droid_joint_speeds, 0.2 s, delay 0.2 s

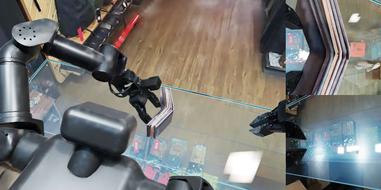R joints 0 -130 14 -95 117 15 -74, 384 -402 173, -1 44 -90, -100 -2 0, 19. L joints 57 150 51 -112 93 24 -13, 410 -42 10, 6 -57 -82, -99 -10 0, 86. Camera -121 -193 852, 57 23 -78, 38 -93 0

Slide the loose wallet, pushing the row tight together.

[0.00, 0.00, 0.00, 0.00, 0.00, 0.00, 0.00, 0.81, -0.02, -0.02, -0.01, -0.01, -0.01, 0.02, 0.00, 0.17]
